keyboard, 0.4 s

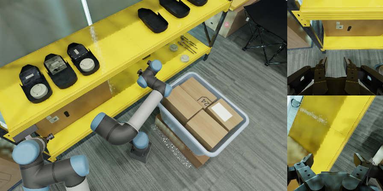R 7 1179 872, -26 91 32, 88 36 -30, 85. L -486 885 273, -31 87 39, 78 0 63, 35. Camera 1503, 0 86 52, 100 0 0

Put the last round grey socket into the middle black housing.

R> d34 f77 w70 k3 e8 l1
